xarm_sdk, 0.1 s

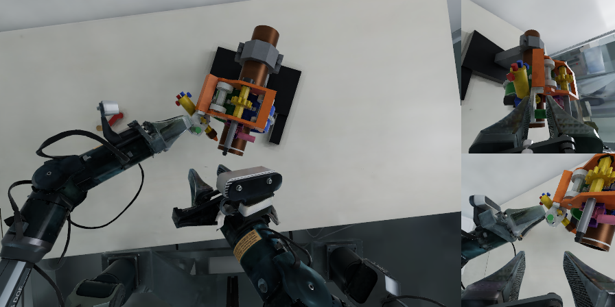R 271 26 298, 61 46 -64, 7 -84 -54, 50. L 371 77 248, 46 -81 -36, -18 -49 85, 22. Camera 296 -17 696, 2 1 -100, -5 -100 -1
right.set_servo_cartesian([270.8, 25.6, 298.4, -139.5, -33.0, -20.4])
right.set_gripper_position(425)
left.set_servo_cartesian([370.7, 77.3, 247.9, 113.1, -21.9, 20.5])
left.set_gripper_position(185)

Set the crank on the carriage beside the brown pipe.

right.set_servo_cartesian([270.5, 25.7, 298.2, -139.5, -33.0, -20.4])
right.set_gripper_position(427)
left.set_servo_cartesian([365.8, 87.2, 250.0, 113.4, -21.7, 20.3])
left.set_gripper_position(191)
